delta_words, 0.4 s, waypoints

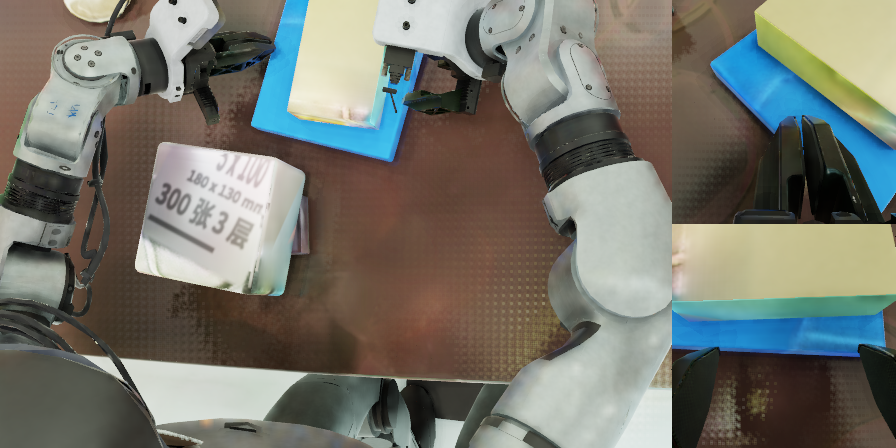R -130 671 224, -67 73 16, 24 0 97, 76. L -285 670 247, 67 67 30, 46 -6 -88, 3. Camera 721, -30 95 11, 95 30 0

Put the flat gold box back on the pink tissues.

R left 5 up 6 away 2 ccw 1 close 1 L right 12 up 9 tipaway 1 cw 1 open 1
